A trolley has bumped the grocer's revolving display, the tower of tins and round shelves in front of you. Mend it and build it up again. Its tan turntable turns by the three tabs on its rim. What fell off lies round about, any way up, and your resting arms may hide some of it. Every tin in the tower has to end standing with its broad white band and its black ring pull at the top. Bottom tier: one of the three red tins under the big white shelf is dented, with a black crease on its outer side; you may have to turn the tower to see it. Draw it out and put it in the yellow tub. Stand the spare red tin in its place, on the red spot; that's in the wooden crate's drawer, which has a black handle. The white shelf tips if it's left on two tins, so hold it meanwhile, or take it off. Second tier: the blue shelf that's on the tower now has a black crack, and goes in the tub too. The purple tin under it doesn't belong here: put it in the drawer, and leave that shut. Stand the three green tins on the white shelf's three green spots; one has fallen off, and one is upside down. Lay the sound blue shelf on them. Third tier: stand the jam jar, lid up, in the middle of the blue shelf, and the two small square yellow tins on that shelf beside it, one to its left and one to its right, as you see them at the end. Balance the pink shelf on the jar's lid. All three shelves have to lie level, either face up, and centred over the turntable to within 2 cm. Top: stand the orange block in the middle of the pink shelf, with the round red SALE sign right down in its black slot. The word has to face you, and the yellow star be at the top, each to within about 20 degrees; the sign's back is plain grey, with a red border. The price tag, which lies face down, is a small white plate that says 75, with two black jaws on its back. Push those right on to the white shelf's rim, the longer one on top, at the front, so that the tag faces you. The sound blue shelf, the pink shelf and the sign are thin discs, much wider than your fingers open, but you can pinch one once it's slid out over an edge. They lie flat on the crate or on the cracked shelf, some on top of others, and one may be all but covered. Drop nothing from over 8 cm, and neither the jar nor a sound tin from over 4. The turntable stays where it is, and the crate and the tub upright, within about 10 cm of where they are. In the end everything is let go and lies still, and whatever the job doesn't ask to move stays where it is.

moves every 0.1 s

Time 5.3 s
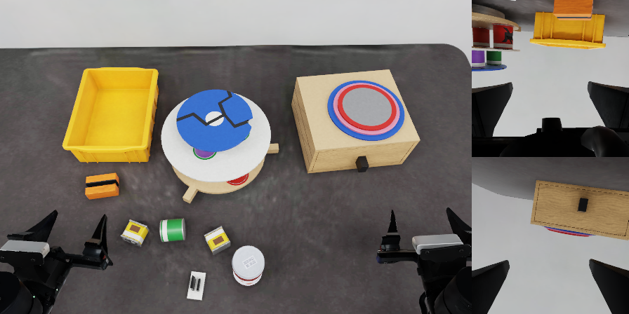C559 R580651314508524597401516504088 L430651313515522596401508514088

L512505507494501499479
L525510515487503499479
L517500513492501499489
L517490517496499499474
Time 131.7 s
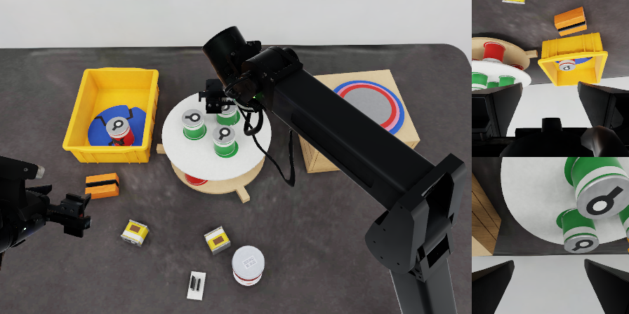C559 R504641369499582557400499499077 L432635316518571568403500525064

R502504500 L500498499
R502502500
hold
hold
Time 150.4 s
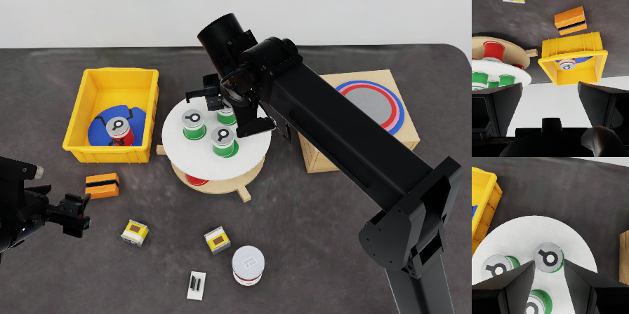C559 R497635370484581556597503524030 L432634315518571568403500525064

R516498505495517510485
R515500506495518512493
R513501506496518513494
R513502506496518513500
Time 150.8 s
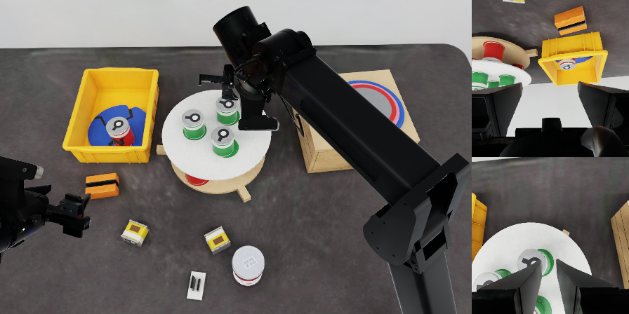C559 R504636372488583555599516499014 L432634315518571568403500525064

R513502506496518514500
R513499506497519514500
R513499506497519514500
R512499506497518514500
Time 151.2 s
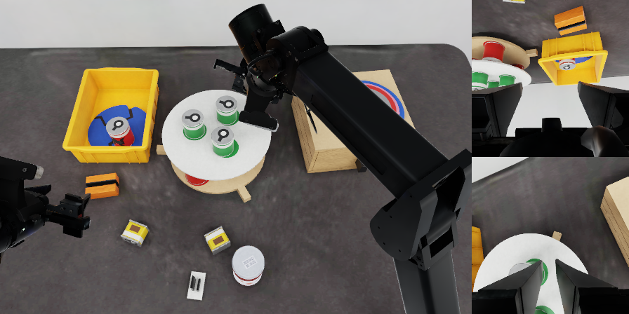C559 R509638375489583554594527477013 L432634315518571568403500525064

R512500507497518514500
R512499507498518514500
R512500506498519514495
R512500506498519514495
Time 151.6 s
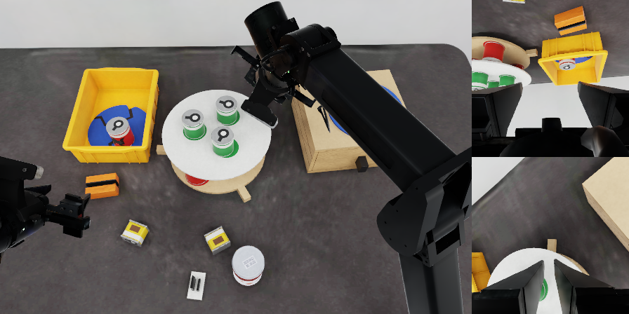C559 R515640377491584554581537455010 L432634315518571568403500525064

R512499507498519514500
R512499507498518514500
R512499507498518514500
R512500507498518514500
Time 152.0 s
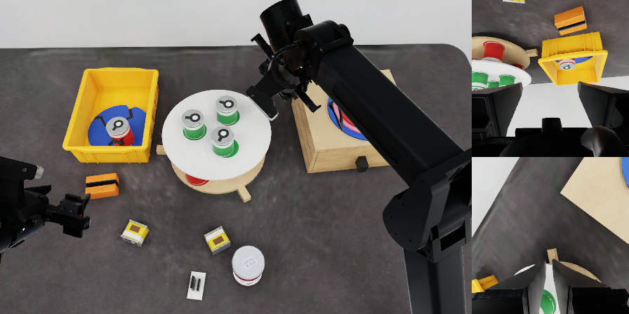C559 R522641380492584553560547435007 L432634315518571568403500525064

R506499504499512510500
R504500504499511509494
R503500504499511510494
R506500505499511510500
